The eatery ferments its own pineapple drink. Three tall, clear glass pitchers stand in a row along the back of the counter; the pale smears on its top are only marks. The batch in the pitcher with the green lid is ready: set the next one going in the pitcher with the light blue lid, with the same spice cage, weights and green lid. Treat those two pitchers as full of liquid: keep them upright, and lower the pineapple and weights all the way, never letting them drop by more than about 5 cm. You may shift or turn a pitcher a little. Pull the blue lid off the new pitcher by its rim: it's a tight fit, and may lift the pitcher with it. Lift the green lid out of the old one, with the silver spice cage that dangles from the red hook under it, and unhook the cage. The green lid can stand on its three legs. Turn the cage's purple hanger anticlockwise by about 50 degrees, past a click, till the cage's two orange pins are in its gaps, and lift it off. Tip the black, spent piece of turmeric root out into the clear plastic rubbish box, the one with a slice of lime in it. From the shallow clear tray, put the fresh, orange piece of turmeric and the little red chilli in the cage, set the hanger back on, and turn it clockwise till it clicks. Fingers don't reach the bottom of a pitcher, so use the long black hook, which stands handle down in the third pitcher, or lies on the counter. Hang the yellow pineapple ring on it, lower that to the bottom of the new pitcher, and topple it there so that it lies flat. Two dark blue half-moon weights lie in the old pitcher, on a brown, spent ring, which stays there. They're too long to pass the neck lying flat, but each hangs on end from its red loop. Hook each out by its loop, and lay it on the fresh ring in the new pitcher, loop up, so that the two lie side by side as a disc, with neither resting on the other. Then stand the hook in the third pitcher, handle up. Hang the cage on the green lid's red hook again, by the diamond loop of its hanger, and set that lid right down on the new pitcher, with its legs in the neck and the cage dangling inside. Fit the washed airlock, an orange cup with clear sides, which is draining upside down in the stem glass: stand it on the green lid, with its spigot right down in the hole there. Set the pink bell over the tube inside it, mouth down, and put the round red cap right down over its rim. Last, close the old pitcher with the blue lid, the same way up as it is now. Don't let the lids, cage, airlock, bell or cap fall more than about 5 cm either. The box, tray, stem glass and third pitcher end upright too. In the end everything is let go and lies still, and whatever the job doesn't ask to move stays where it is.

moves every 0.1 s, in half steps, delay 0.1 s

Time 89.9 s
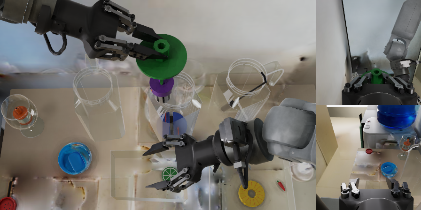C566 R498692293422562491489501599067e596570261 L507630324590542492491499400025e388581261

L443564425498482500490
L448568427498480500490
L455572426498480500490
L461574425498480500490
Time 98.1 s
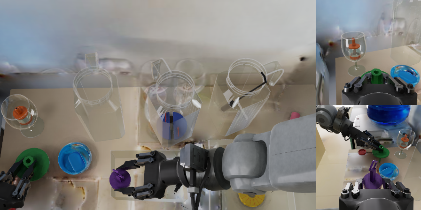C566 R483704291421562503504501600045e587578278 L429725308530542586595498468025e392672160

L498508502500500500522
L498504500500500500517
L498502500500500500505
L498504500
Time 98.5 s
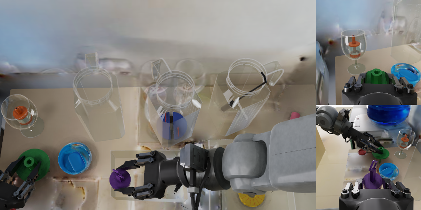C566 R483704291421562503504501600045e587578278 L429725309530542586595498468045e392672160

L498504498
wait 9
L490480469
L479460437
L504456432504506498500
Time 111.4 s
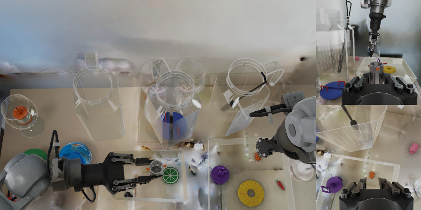C566 R570724313496599513597501522031e583566267 L508717299598517512512499401031e379689224

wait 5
R498518500506516501500
R498536500512532501500
R495550489510534501500
R493554491510532501500e559558525
R493556495504518502500e568566522
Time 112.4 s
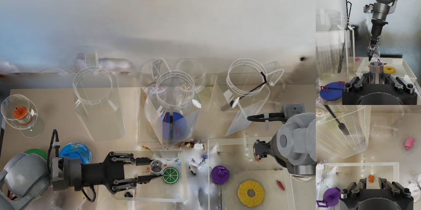C566 R570731315501597523600498502031e585570271 L508717299598517511512499401031e379689224

R488558499499508506500
R497534506500502502469
R500514500500500500469e516518504
R500502502500500500480e515508496
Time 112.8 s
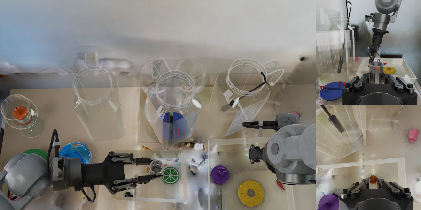C566 R569739315501597524600500497016e593580275 L508717299598517511512499401031e379689224

R498500500500500502485
R498500500500500502485
R498500500500500500485
hold
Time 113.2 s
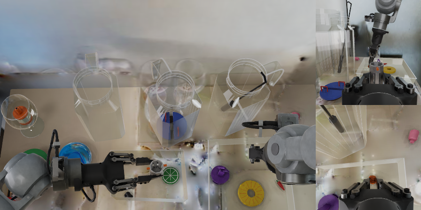C566 R569739315501597524600500497016e594579274 L508717299598517511512499401031e379689224

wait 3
R498464500
R496426500500498500490
R469414506502482500490e517450429
R443422505504468500490e511462443
R411438501504454502490
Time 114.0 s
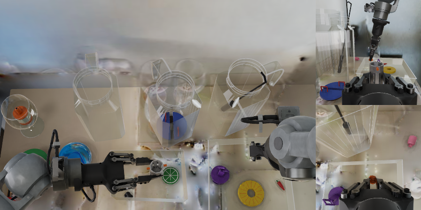C566 R565727313499597522600499505016e595573266 L508717299598517511512499401031e379689224

R402448496504444502490
R408460493504440502490
R418466492503440504490
R429470489503442504490
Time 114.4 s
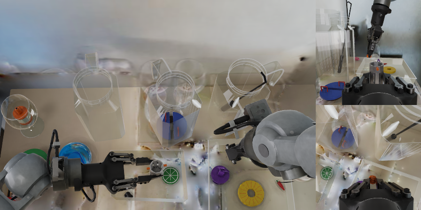C566 R547718312488597522590501544016e592567262 L508717299598517511512499401031e379689224

R437472488503442504490
R441476485503442506490
R445478485505442507490
R447476486505444507490
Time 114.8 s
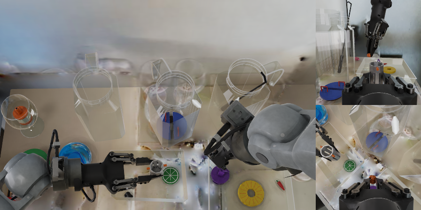C566 R534713308476596516563503578016e591566260 L508717299598517511512499401031e379689224

R443474485505444509490
R437470484505442507490e476486501
R434466480505442505490e465482506
R424462477505442505490
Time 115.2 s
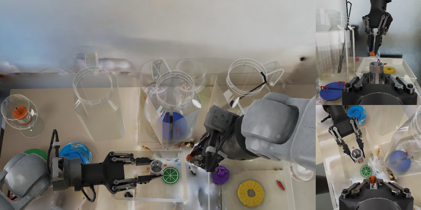C566 R520707303465594505520502598016e589565260 L508717299598517511512499401031e379689224

R416456476505442505490
R449472488504466502490
R484492500502490500490
Re490494501
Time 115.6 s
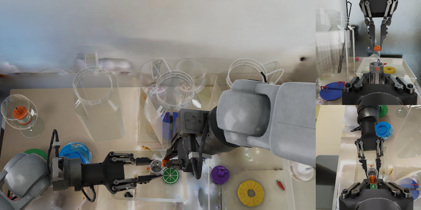C566 R509702300463593498495500600016e584562262 L508717299598517511512499401031e379689224

Re490494499
R505500505
R503498504
R503498504
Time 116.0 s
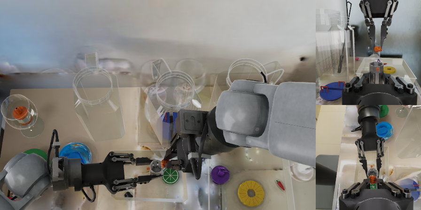C566 R509702299463593497494500600016e582562262 L508717299598517511512499401031e379689224

R504498502
R504498502
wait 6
R480510500
R460520499
R466530496
R485536494
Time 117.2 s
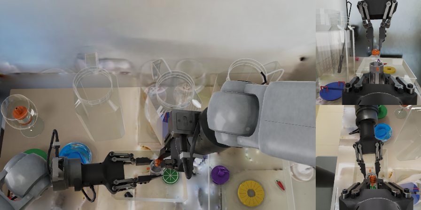C566 R505704300463593498495500600016e580563265 L508717299598517511512499401031e379689224

R495524495500500500514
R497510496500498498508
R496502498500498500506
hold
